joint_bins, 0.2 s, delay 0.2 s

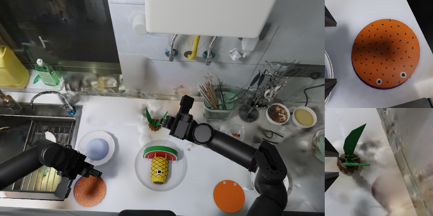R joints -83 -38 96 -94 -150 8 -47, 548 -43 120, 41 34 -85, -16 -89 -43, 24. L joints -105 73 -120 -117 -54 -53 -32, 324 264 76, 10 -21 -97, 36 92 -16, 80. Camera 52 -26 1252, 45 0 -89, 5 -100 2

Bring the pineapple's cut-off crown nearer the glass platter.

128 128 128 128 128 128 128 57 128 127 126 129 142 133 113 192
